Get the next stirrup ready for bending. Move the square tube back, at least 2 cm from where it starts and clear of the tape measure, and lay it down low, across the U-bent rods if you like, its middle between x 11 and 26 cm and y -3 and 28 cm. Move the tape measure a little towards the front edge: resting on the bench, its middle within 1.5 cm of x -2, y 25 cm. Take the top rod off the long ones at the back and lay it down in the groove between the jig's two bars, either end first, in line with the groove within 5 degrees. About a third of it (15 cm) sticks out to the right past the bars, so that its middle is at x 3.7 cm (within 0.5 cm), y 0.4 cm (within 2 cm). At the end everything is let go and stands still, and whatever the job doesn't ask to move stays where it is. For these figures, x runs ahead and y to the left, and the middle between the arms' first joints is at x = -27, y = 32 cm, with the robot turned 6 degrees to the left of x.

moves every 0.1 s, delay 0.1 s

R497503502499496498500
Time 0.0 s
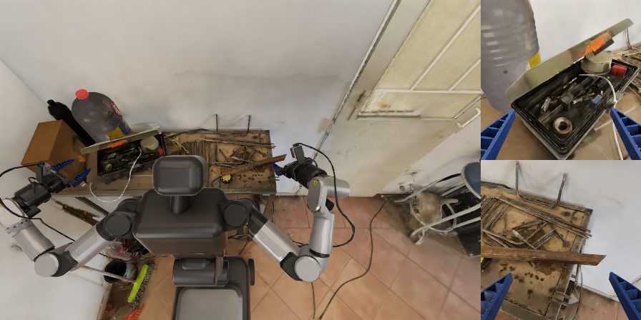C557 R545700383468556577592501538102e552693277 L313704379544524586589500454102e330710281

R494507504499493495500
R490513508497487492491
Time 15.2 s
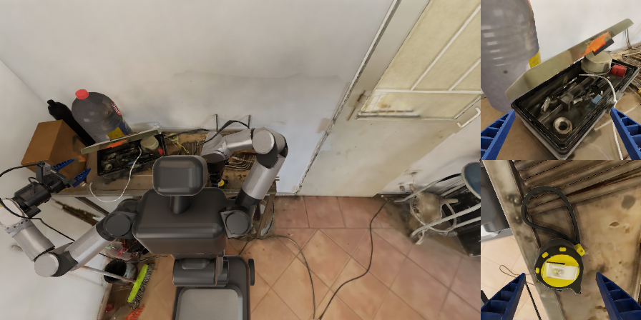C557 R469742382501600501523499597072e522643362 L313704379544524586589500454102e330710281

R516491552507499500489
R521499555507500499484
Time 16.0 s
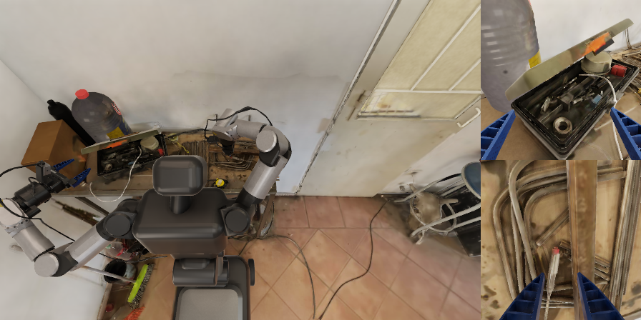C557 R484739427503597523515477596030e525649367 L313704379544524586589500454102e330710281

R520509551507499499493
R516509538504500499494
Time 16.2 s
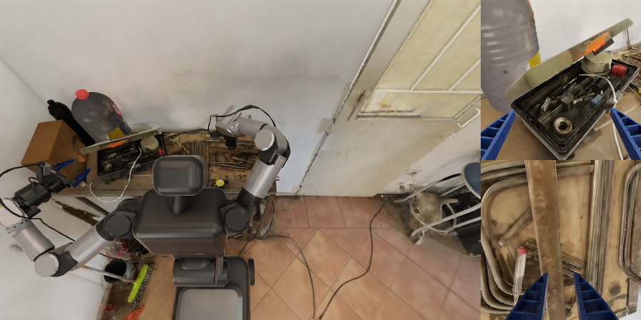C557 R487740435503596527514473595025e524651369 L313704379544524586589500454102e330710281

R512508526503501499500
R506505513
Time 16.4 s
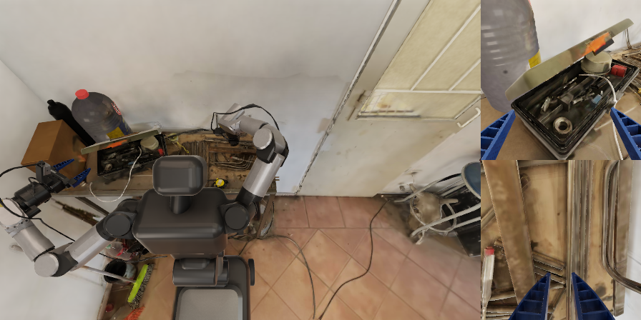C557 R490741442503595530514470594022e523653371 L313704379544524586589500454102e330710281

R503503504
R501501501
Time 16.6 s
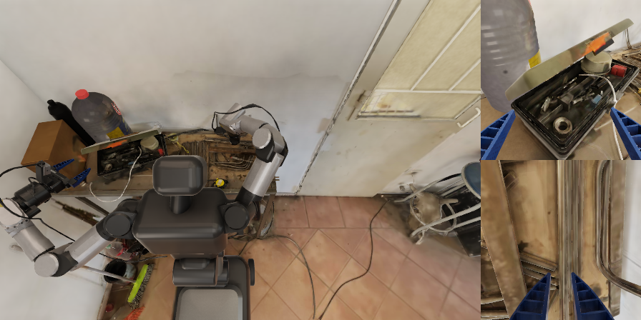C557 R490742444504595530514469594021e523654372 L313704379544524586589500454102e330710281

hold
Re503504501
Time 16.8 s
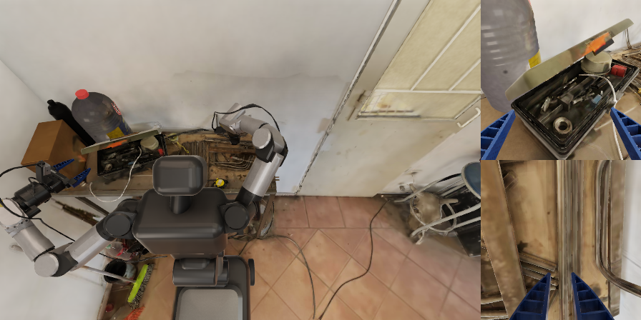C557 R490742444504595531514469594021e523654372 L313704379544524586589500454102e330710281

Re503504501
hold
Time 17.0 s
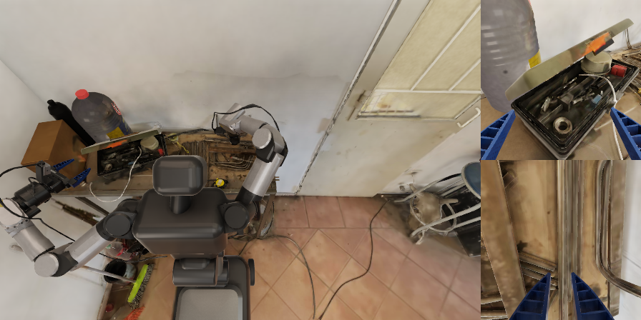C557 R490742444504595530513469594021e523655372 L313704379544524586589500454102e330710281

hold
hold
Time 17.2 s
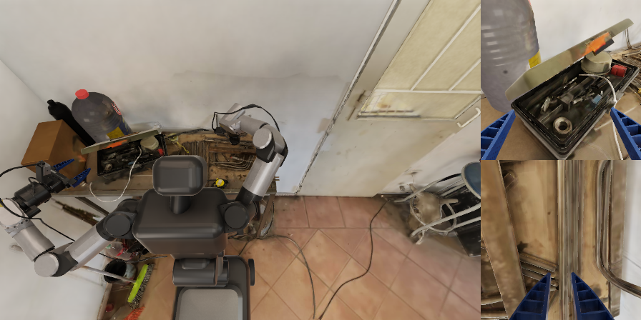C557 R490742444504595530514469594021e523655372 L313704379544524586589500454102e330710281

R502508503
R502516505
R501523506
